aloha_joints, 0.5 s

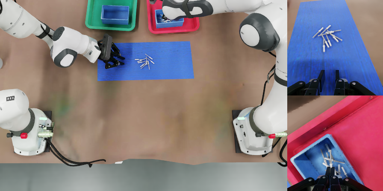R joints 22 41 14 -98 -12 137 -20, 546 -135 42, -1 1 -100, 89 -45 -1, 4. L joints 16 51 -42 -144 46 196 40, 313 104 17, -7 -69 -72, -99 11 0, 24. Camera -158 -23 1257, 23 1 -97, 0 -100 -1
[0.278, 0.893, -0.736, -2.508, 0.804, 3.424, 0.696, 0.27, 0.391, 0.717, 0.245, -1.704, -0.208, 2.385, -0.357, 0.05]

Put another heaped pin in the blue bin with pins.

[0.277, 0.896, -0.735, -2.504, 0.802, 3.418, 0.693, 0.28, 0.403, 0.722, 0.236, -1.696, -0.215, 2.381, -0.341, 0.22]
